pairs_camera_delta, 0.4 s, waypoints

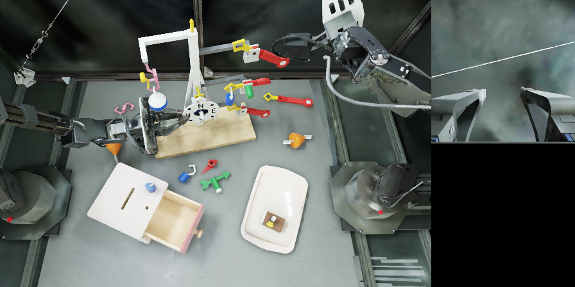R 215 -316 557, -16 -89 43, -50 -30 -81, 47. L -80 -70 749, 98 -19 11, 22 89 -40, 3. Camera 821, 1 -42 -91

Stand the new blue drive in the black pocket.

R: grip=+1 | L: position x=-1 y=-4 z=+6 rotation rx=-0.2 ry=-0.2 rz=+0.0 grip=-3
